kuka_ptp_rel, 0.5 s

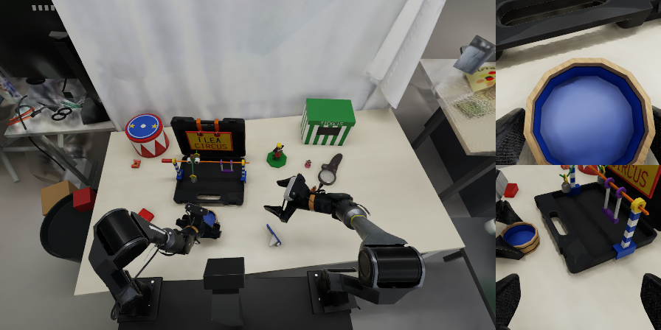R joints -6 79 -28 -93 -50 53, 265 -141 173, 43 75 -50, 87 -50 0, 94. L joints -50 104 -22 -40 -29 10, 243 109 15, 57 -21 -79, -33 -94 1, 91. Camera -112 -33 950, 54 -3 -84, -5 -100 0

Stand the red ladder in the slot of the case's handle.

R: GRIP(95.5)
L: PTP_REL {A1 -2.88, A2 -8.15, A3 2.28, A4 -11.86, A5 3.42, A6 10.23}
L: GRIP(91.9)
